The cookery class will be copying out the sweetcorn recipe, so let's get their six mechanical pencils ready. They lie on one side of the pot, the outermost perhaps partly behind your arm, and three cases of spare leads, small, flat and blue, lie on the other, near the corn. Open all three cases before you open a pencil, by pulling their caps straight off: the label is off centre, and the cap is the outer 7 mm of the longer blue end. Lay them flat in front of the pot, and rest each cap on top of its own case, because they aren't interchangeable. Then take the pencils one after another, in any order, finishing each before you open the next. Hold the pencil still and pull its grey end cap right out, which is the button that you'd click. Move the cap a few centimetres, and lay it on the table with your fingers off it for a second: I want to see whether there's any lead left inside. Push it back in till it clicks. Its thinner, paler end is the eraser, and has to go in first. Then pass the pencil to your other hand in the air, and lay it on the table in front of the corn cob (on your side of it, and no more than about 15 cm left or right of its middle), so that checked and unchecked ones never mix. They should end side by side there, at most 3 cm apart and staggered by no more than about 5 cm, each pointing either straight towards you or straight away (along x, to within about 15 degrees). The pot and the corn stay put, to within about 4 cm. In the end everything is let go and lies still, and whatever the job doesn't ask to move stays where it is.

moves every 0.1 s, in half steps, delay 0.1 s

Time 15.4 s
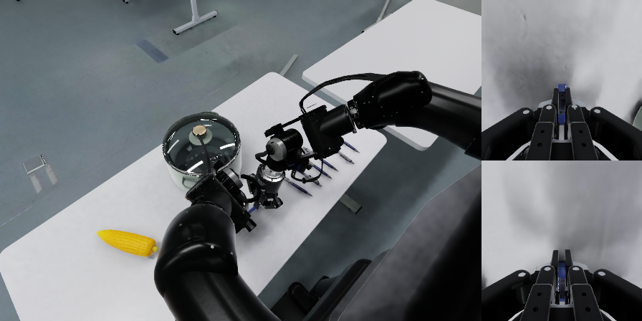C556 R513679328483598487435499576010e572576335 L500678317515598514435499576010e487572265

R501500501500502500491
R500500500
hold
hold
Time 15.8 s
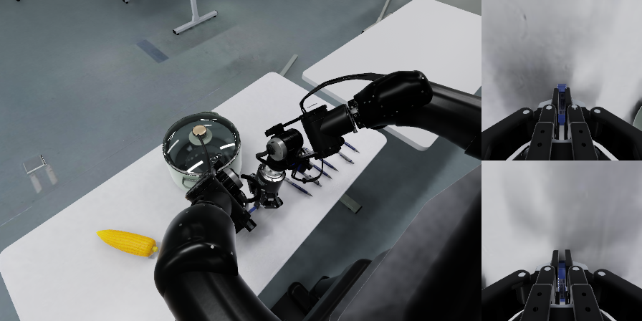C556 R513679328483598487436499577010e572576335 L500678317515598514435499576010e487572265

hold
R504500504
R510500510
R513500513
R513500510
R509502506
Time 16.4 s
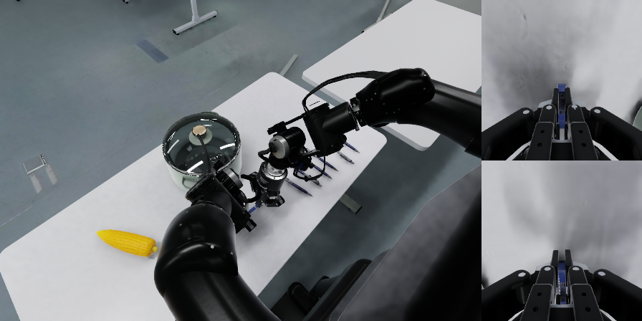C556 R515679330483598487436499577010e573576336 L500678317515598514435499576010e487572265

hold
hold
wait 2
L500504500
L500510500
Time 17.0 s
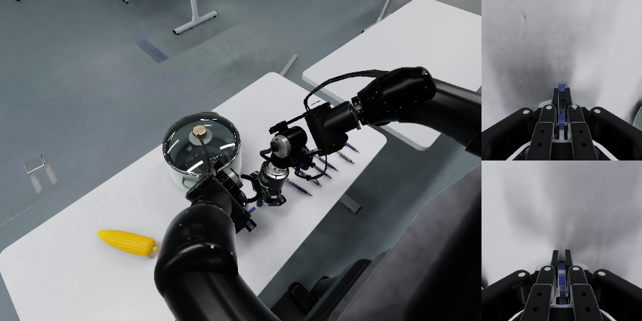C556 R516679330483598487436499577010e574576337 L501679317515598514435499576010e487572265

L500508500
hold
R499476499
R497452497
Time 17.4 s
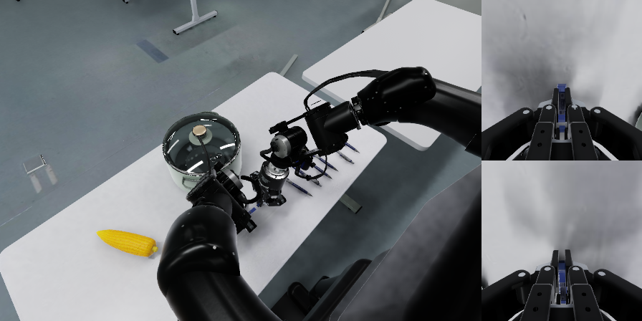C556 R516679330484598487436500577010e573575337 L501680317516598514435499576010e487573265

R473454485 L499500499500500500514
R452472469e462482471 L499500499500500500510
R454490461e457494464 L500500500500500500507
R463496469
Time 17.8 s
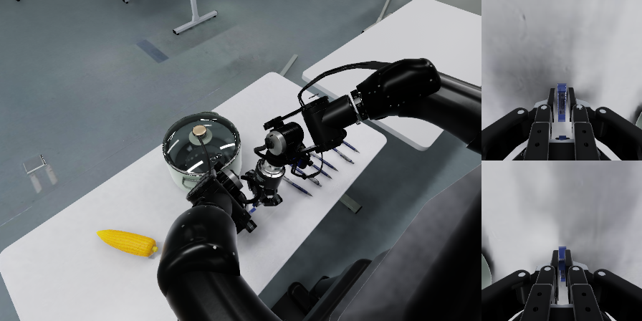C556 R510672325483598487437499577010e570571335 L501680317515598514435499576019e487572265

R480500483 L499478499500498500500
R493500490 L497456497500496500500e476472487
L480446475500482500500e447456462
L468448447501466499500
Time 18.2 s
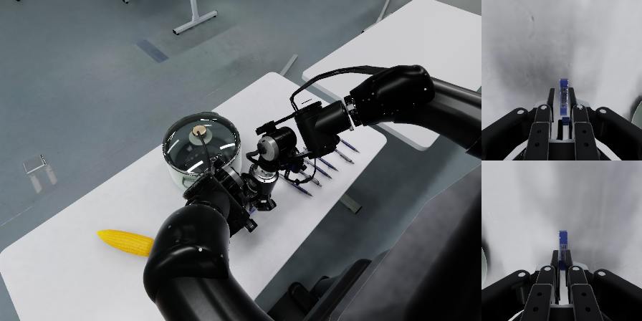C556 R507672324483598487436499577010e567571332 L500675316515598514433500574019e484569262

L458468423501456499511
L454486416501450499511
Re493490493 L455498408499446499508e451482424
Re491490492 L457498410499446499500e461478431
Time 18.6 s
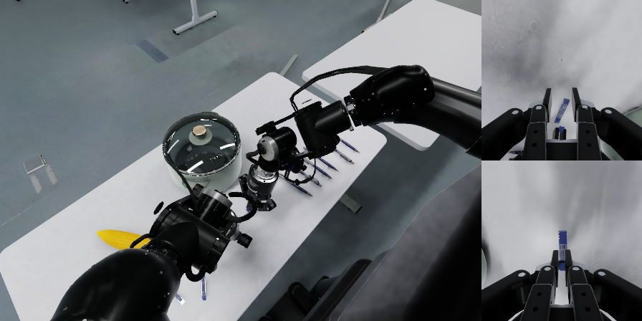C556 R508673323483598487436500577010e567571332 L492670301510598519413500548028e470564248

R496496501 L454498413499448501500
L454498413500446500500
L458500408499448499500
L455500408500452500500e482484424
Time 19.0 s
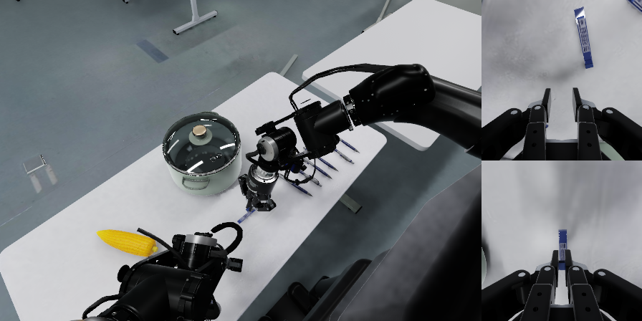C556 R507672323483598487436499577010e566570331 L484670283502598521401500512029e464561233

L461506420500464500500e490486436
L464512428499476499500
L478520459500488500500
L490526479
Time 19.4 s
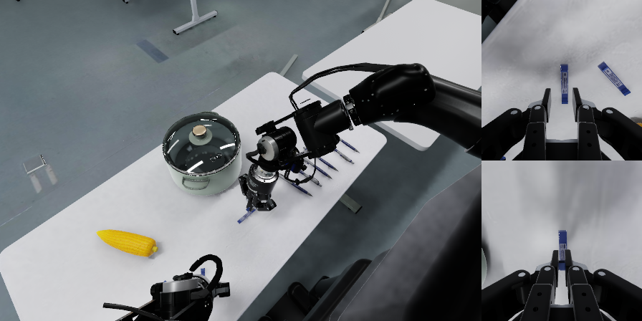C556 R507672323483598487436499577010e566570331 L476672267498598521401500489029e461560221

L499516493
L501506499
hold
hold
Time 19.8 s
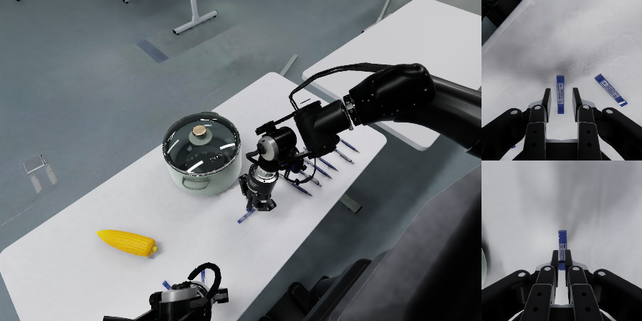C556 R507672323483598487436499577010e566571331 L476674267497598521401500488029e461562220

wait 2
R500516500500496500491 L501512501
R501534501 L501526501
R504534499499496499491 L501528501
R504526496 L503524500
R501512499 L501514499
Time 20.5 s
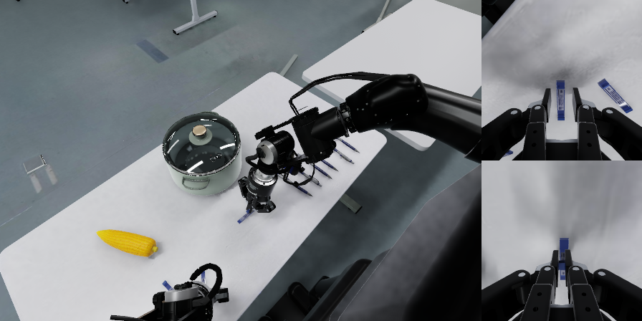C556 R507677324483598487433499575010e566574330 L476679267497598521401500488029e461564222

R504508499 L501508499
R503502500 L500504500499500499470
L500502500499500499470
L500500500500500500482
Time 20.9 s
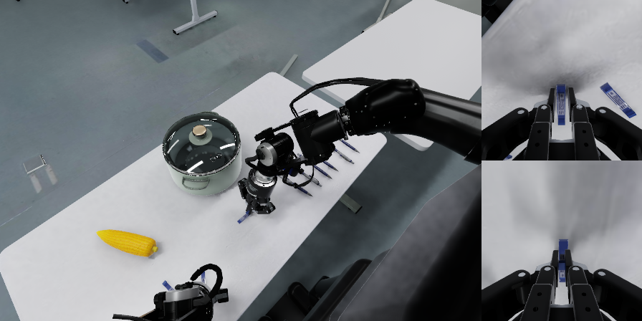C556 R507678323483598486434499575010e566576330 L476680267498598521401500488014e462566223

R501500504 L500500500500500500491
L500500500500500500491
L501500499500500500491
R501500501500500500514
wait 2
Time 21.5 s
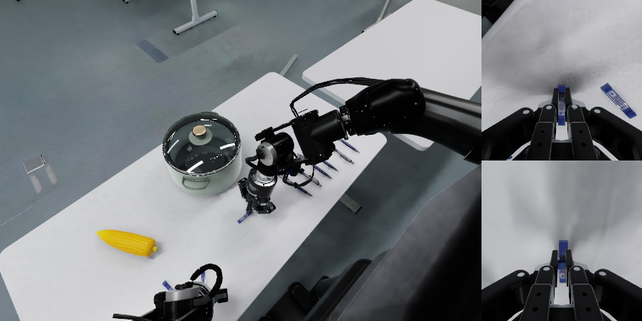C556 R507678324483598486434499575016e566576330 L476680267498598521401500488010e462566223

R500500497500500500493
R500500497500500500491
R500500500500500500494
hold
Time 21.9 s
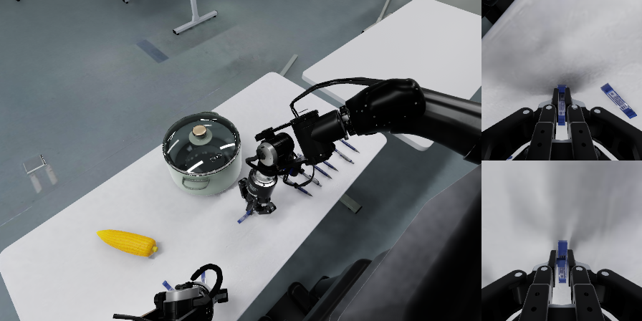C556 R508678323484598486434500575014e567576330 L476680267498598521401500488010e462566223

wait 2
R500486500500500500508
R500474500500500500508
R497470503501500501506
R499474504
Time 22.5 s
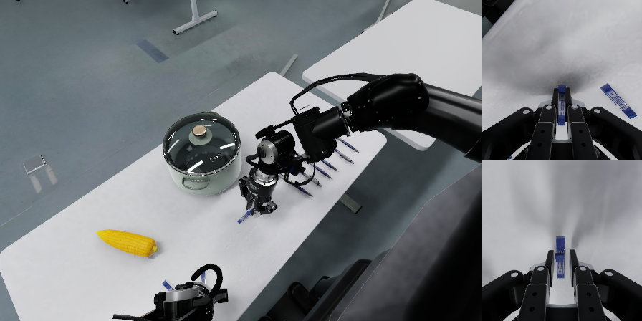C556 R508675323484598486434500575021e567574331 L476680267498598521401500488010e462566223

R499484501
R497494503
hold
hold
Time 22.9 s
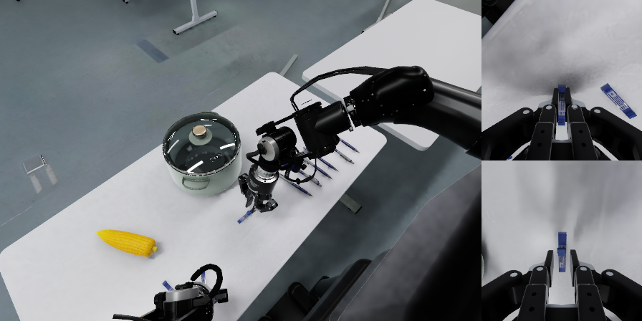C556 R508673324483598487434499575021e568571333 L476680267498598521401500488010e462565222

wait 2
R526500505500500497500 L500480503500502500491
R551500511 L501458504500504500491
R572506523507502493500 L517454537501518501491
R584514529511502489500 L536460566501532501491
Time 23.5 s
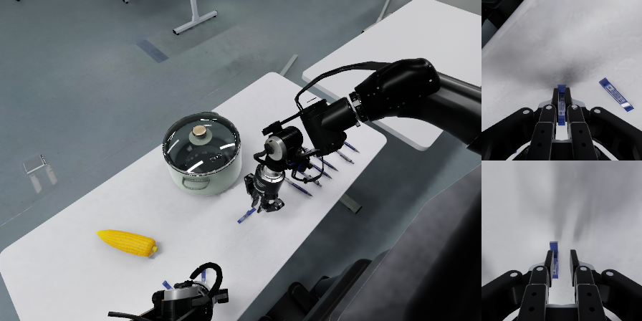C556 R516674325486598488434499575021e571570336 L477674268498598520400500493010e462562224

R554522516507500493500 L553476586503544500491
R521528510 L555490590503552500491
R506520503e490504493 L555496587500554500491
R503510500e489494492 L553496586500556500491
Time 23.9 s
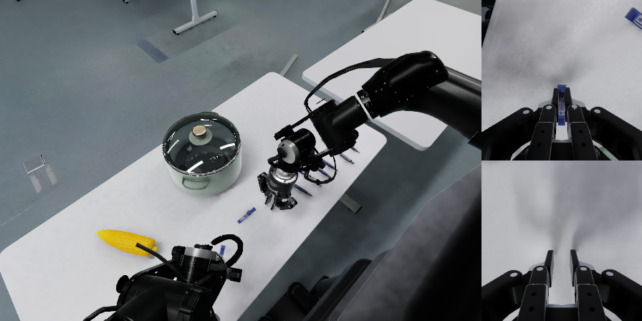C556 R524678327490599491434500575021e574570338 L488672284506598519404500528010e466561237

R494498500 L553498586503556500491
R496498501 L553498583501554501491e555490593
L555500584501550501491e564494591
L553500589501550501491
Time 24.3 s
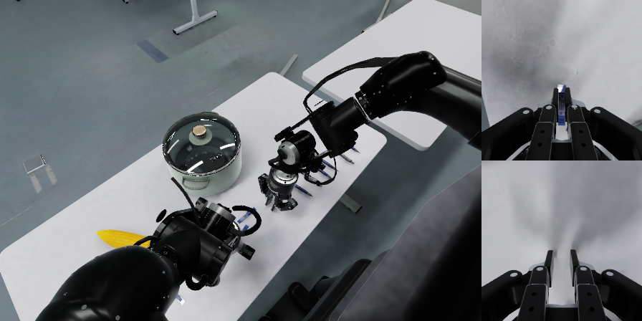C556 R523678327489599491434500575021e573569337 L498671301513598516422500562010e474562253

L543518570500536500491
L534534553501524501491
L520538525499512501491
L513532507
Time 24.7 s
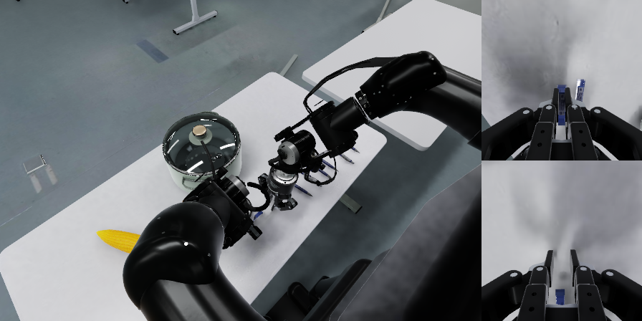C556 R523678327489599491434499575021e573569337 L504676311516598514434500575010e483565263

Re493492496 L503518500e499522496
Re493492496 L503506500e494512494
hold
hold
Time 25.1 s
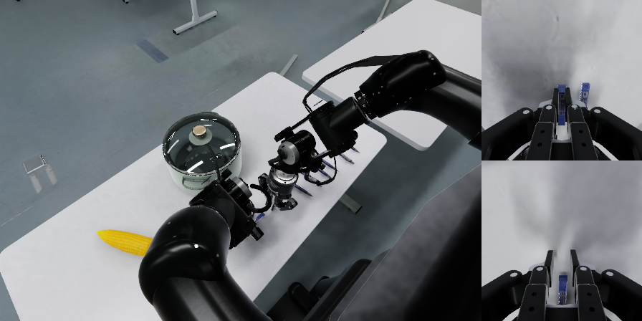C556 R523678327489599491434499575021e572568337 L505679312515598513435500576010e485570264

hold
hold
hold
hold
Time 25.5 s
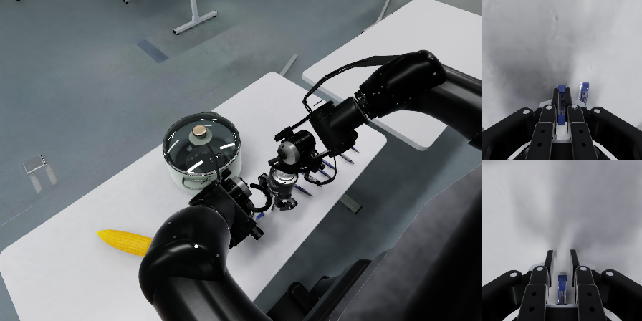C556 R523678328489599491434499575021e572568337 L505679312516598513435500576010e485570264

hold
hold
R487504487499504501500
R476510476499506499500
R479510473
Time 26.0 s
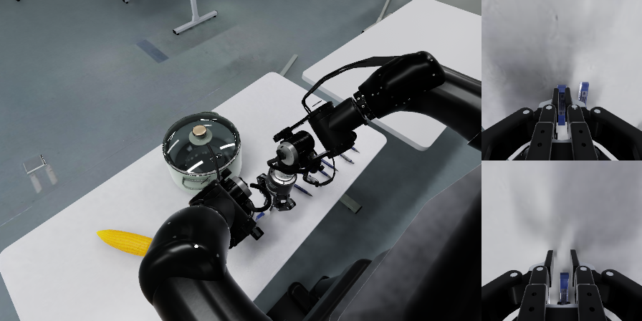C556 R521679326489599492436499577021e571569335 L505679312516598513435500576010e485570264

R480508475499502499500
R491504486
R499502493
R501502499500500500478
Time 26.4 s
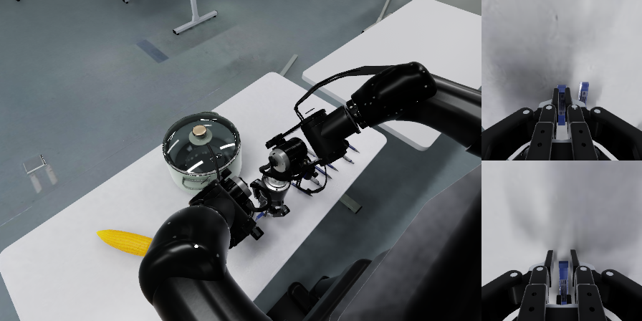C556 R518679323489599491436500577021e568571333 L505679312516598513435500576010e485570264

R503502497500500500478
R501502499500500500489
R503502500500500500491
R503500500500500500491
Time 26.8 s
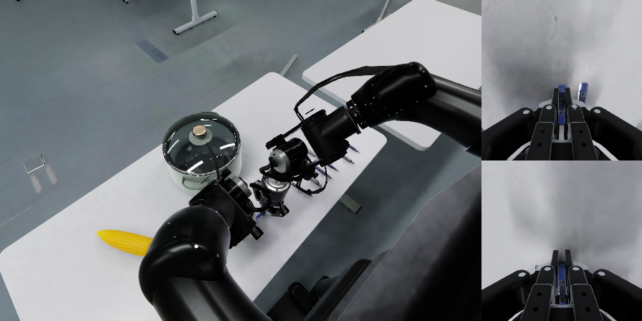C556 R518680323489599491436499577010e568571333 L505679312515598513435500576010e485570264

R503500500500500500491
hold
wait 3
R504500504
R510500507
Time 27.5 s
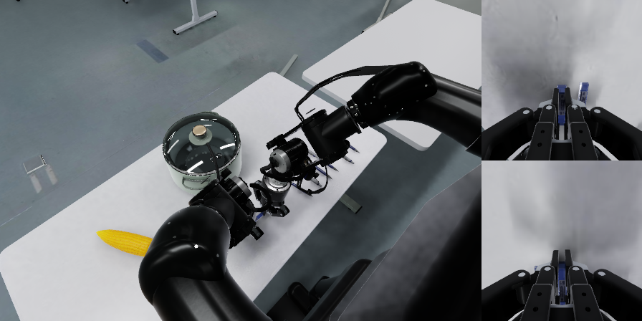C556 R518680323489599491436499577010e569571333 L505679312516598513435500576010e485570264

R513500510
R511500511
R506500508
R501500504
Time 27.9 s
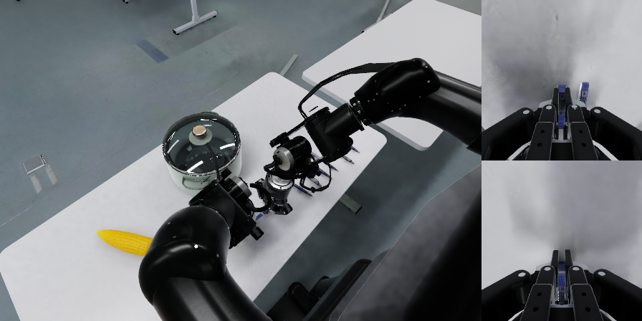C556 R521680325489599491436500577010e570570335 L505679312516598513435500576010e485570264

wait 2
L500504500
L500508500
L500506500
L500504497
